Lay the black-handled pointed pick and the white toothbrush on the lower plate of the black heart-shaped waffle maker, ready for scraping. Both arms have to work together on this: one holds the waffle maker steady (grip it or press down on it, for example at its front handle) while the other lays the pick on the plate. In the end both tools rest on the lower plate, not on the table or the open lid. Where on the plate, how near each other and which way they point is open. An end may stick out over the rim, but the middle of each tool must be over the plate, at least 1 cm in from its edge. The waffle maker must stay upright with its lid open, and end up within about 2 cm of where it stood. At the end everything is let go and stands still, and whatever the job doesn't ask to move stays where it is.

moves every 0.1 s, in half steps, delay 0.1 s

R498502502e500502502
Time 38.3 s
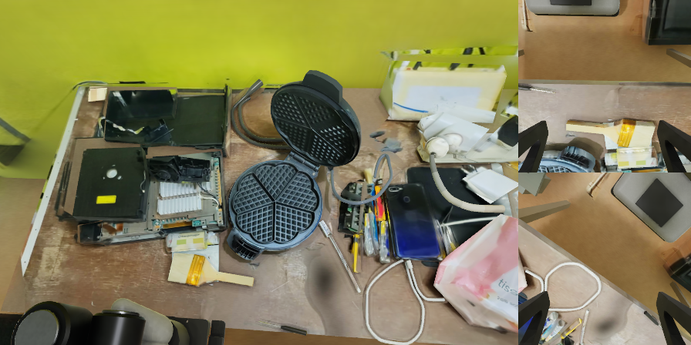C564 R548654230506600500418505443089e603588185 L459657249502600497400503506089e395599194

R488502505498502504500e496502506
R477508512499506508500e493506513
R465514522499508512500e489508521
R452518527497510514500e484512529
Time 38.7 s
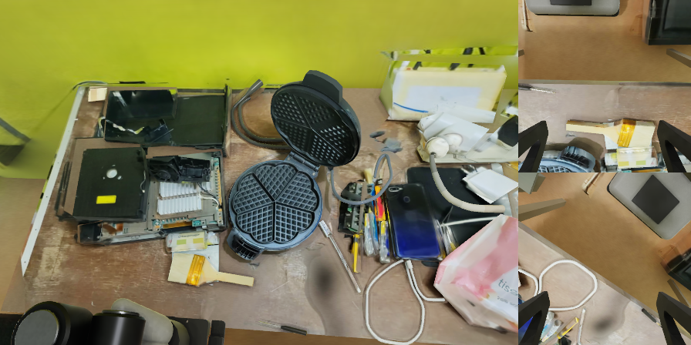C564 R545656232503600499417502445089e602590187 L459657249502600497400503506089e395599194

R440518534497510516500e481512537
R429520541499506518500e475510544
R421522544501504520500e469508550
R413524544503500520500e466506554
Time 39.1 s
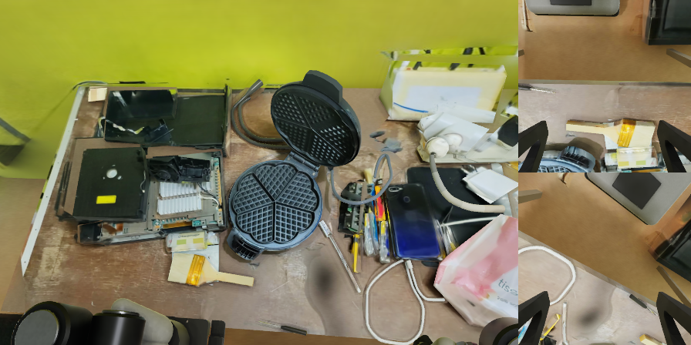C564 R533662237491600496414490449089e598593194 L459657249502600497400503506089e395599194

R411524542505494518500e458500559
R407524541507490516500e452494563
R409524540509484513500e446486566
R416524536511476511500e442480564
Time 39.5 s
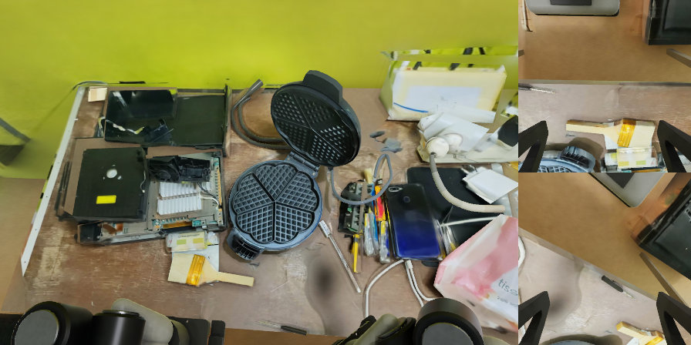C564 R515670244480598497419482445089e589593206 L459657249502600497400503506089e395599194

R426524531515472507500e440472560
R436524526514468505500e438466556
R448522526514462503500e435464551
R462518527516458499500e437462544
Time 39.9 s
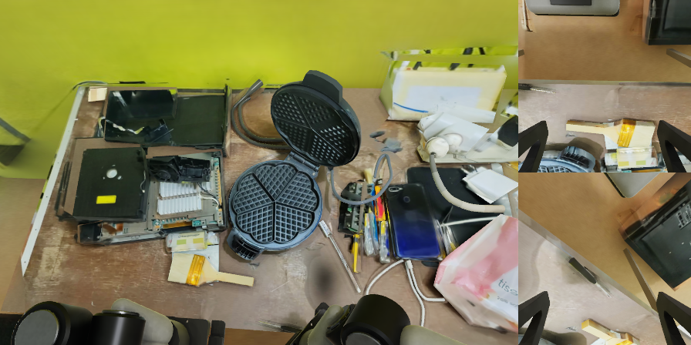C564 R501677248476597500433484427089e577589217 L459657249502600497400503506089e395599194

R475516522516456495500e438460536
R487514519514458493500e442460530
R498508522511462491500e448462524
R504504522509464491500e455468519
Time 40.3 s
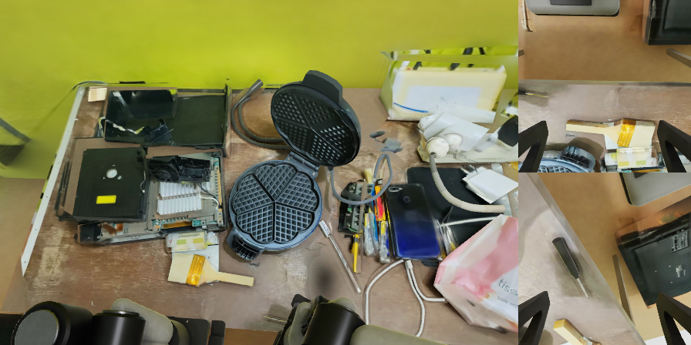C564 R498682251480598502458493410089e565582224 L459657249502600497400503506089e395599194

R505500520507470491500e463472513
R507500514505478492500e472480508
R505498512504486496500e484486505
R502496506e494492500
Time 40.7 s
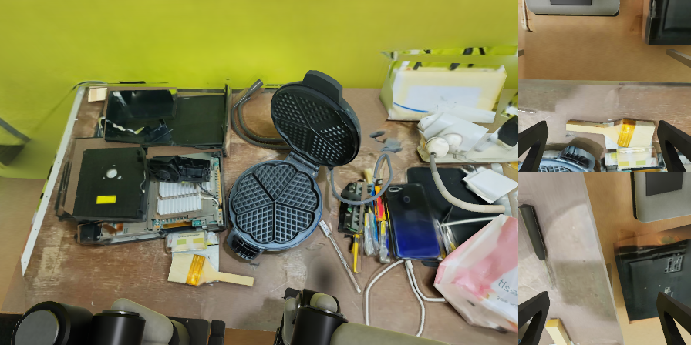C564 R498683253486599503475500403089e558578227 L459657249502600497400503506089e395599194

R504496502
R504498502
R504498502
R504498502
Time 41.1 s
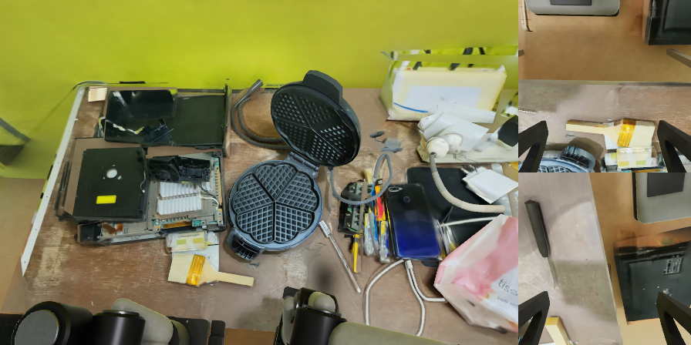C564 R498683254486599504477500403089e557577227 L459657249502600497400503506089e395599194

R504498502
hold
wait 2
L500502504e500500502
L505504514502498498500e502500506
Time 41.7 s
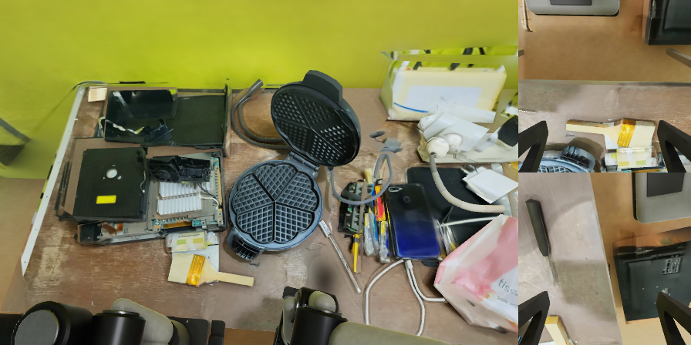C564 R498683254486599503477500403089e557577227 L459657249502600497400503506089e395599194

L508508532508494493500e505502510
L513510547511492489500e507502514
L516516557511492489500e511500521
L521518567513494487500e516500529
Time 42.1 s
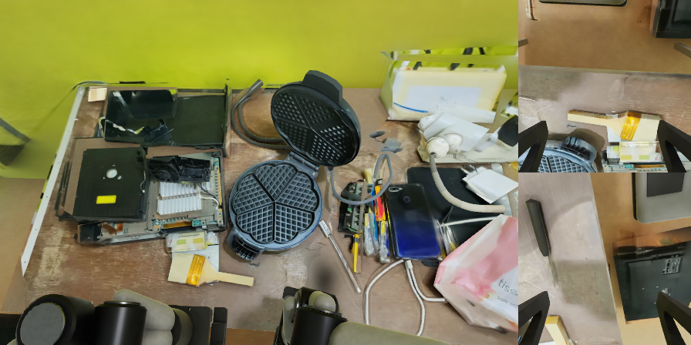C564 R498683254486599503477500403089e557577227 L460659255507600501400507502089e396599196

L525516576517494487500e518498533
L528516580521498489500e521494537
L529518578521504489500e523492539
L529518576521508491500e525488542
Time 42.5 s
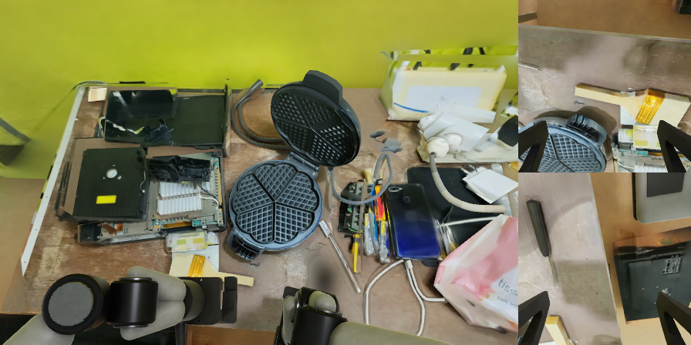C564 R498683254486599503477500403089e557577227 L465665268516598512401516502089e400598203

L531516574524512494500e527482544
L533514566524518496500e529478544
L528512560524524498500e531476544
L522512553522528500500e531472542
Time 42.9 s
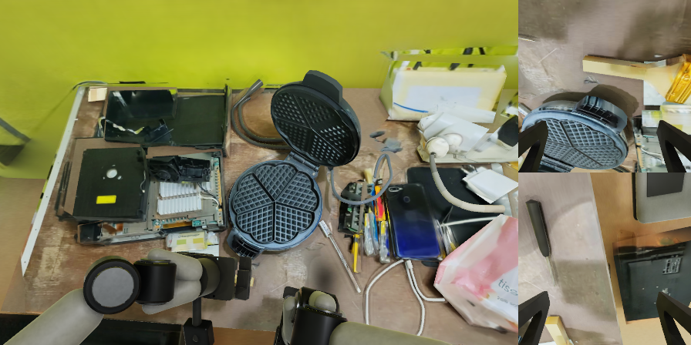C564 R498683254486599503477500403089e557577227 L471671281521595524403518515089e405595211

L519508545518532505500e533470540
L513506537517534509500e533470536
L508502532515534509500e530468532
L502502524513532509500e528470526
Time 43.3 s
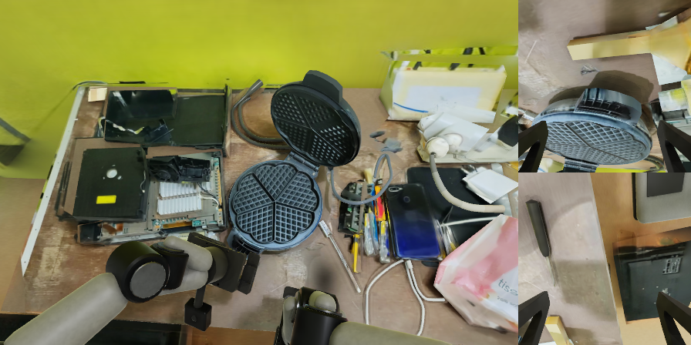C564 R498683254486599503477500403089e557577227 L473675287524593529409511539089e411589218

L495500520511528511500e523472520
L495496518509524509500e519476517
L497494514505518508500e515482513
L499496510504510504500e511490507
